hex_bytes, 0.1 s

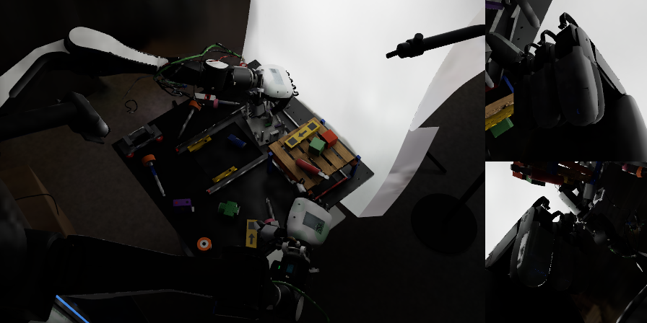R 80 1017 481, -60 30 74, -67 31 -67, 95, tips 31 131 71, 33 9 80, 23 74 6, 39 72 -7, 54 70 -20. L 72 1086 784, 21 84 -50, 91 1 40, 4, tips 37 -89 70, 35 -57 72, 19 -74 13, 34 -73 -1, 48 -73 -14. Camera 1142, 0 86 51, 100 0 0

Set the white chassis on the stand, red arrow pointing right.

8008008008008008000008008008008008008008008008008008008008008008007B97917DD87780D8BAFFF800800800800800800800800800800800800800800800
